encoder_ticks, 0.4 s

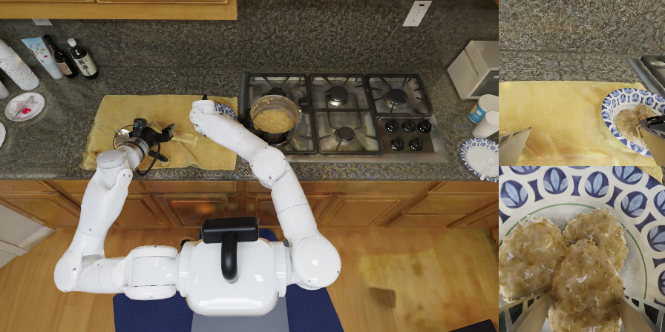R joints 3 -104 -16 -33 151 36 -61, 650 70 32, 50 -7 -87, 1 -100 9, 46. L joints 83 -29 -99 -121 -90 50 23, 559 262 185, 87 -27 -41, -23 -96 13, 85. Camera -133 -28 1075, 48 -3 -87, -5 -100 1
2076,867,1870,1675,3762,2459,1358,46,2992,1714,921,668,1028,2619,2309,85

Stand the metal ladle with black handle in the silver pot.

2089,867,1878,1670,3775,2465,1341,46,3039,1724,865,677,1049,2627,2246,85
